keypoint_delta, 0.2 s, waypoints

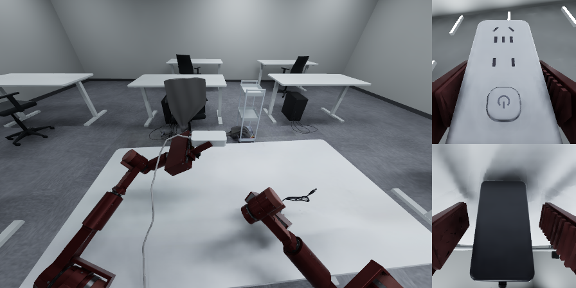R 266 616 337, 57 71 42, -60 0 80, 60. L -26 295 417, 86 -51 -2, -4 -10 99, 50. Base. Camera 639, 1 60 80, 100 -1 0

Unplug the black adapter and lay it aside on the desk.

R500500500503500496497500503 L501507501507513450506513535 B500500500
